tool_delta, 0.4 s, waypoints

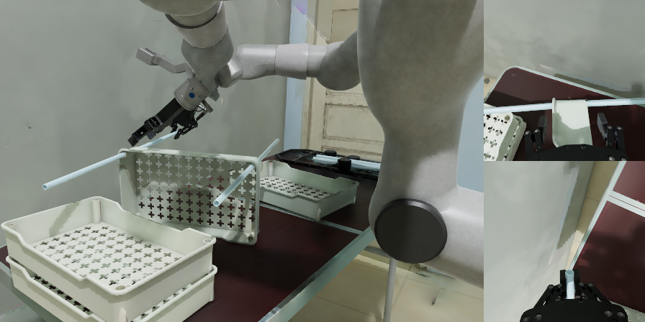R -196 229 1140, -48 87 15, 82 50 -26, 9. L -228 186 895, -74 64 22, 29 1 96, 70. Camera 411, 0 26 96, 100 0 0

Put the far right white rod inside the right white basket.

R500500500500500500491 L482500533500500500501
